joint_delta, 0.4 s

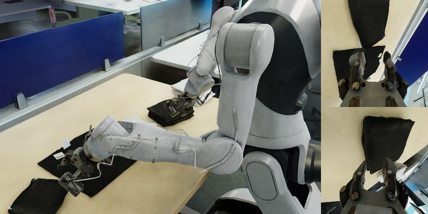R joints 1 -77 -36 -103 -34 37 70, 376 -68 61, 48 -15 -86, 82 -26 51, 46. L joints 85 -76 -118 -94 -11 52 -8, 437 536 93, 66 27 -70, 65 27 71, 50. Camera -241 953 740, 51 -71 -48, -82 -58 -1

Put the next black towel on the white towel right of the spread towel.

R497498498503501500500501 L500500500500500500500501
